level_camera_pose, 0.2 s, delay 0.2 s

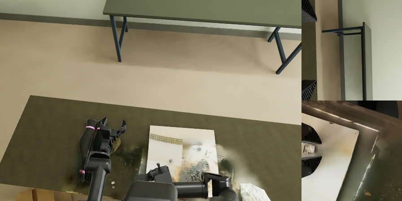R 50 1329 207, 0 100 1, -25 -1 97, 24. L -219 1226 567, 14 26 96, 99 1 -15, 105. Camera 1374, 1 87 50, 100 -1 0
R513832302500600501475499597024 L445806392514526596599501485105

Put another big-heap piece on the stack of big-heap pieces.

R512834302500600501474499597007
